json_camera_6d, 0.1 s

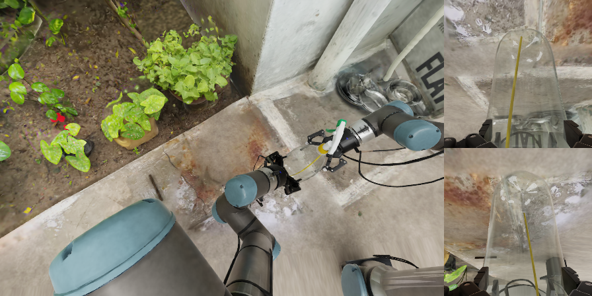R 318 48 712, -75 53 39, 44 85 -30, 88. L 258 75 699, 71 -12 70, -44 -85 30, 88. Camera 885, 4 -35 -94
{"right": {"position": [0.318, 0.048, 0.712], "rotation": [0.486, 0.057, 0.872, 0.441, 0.846, -0.301], "gripper": 0.088}, "left": {"position": [0.258, 0.075, 0.699], "rotation": [-0.553, 0.520, 0.651, -0.441, -0.845, 0.301], "gripper": 0.088}}

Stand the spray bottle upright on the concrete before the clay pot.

{"right": {"position": [0.245, -0.004, 0.726], "rotation": [0.480, 0.055, 0.876, 0.456, 0.837, -0.302], "gripper": 0.087}, "left": {"position": [0.189, 0.020, 0.709], "rotation": [-0.539, 0.528, 0.657, -0.462, -0.837, 0.294], "gripper": 0.087}}
